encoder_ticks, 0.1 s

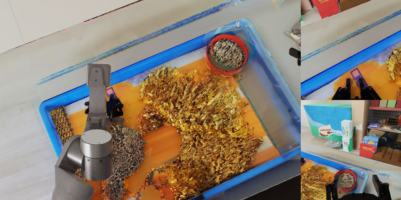R joints -21 23 58 -115 18 32 69, 364 -437 255, 88 38 -27, 39 -92 -2, 70. L joints -34 17 56 -94 -63 48 39, 507 -30 58, 62 -35 -70, -49 -87 0, 17. Camera 119 48 1091, 31 -16 -94, -45 -89 0
1811,2310,2711,744,2249,2411,2832,70,1667,2242,2690,983,1331,2595,2493,17

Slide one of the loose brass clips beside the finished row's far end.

1811,2310,2711,744,2249,2411,2832,70,1667,2243,2695,989,1335,2590,2488,15
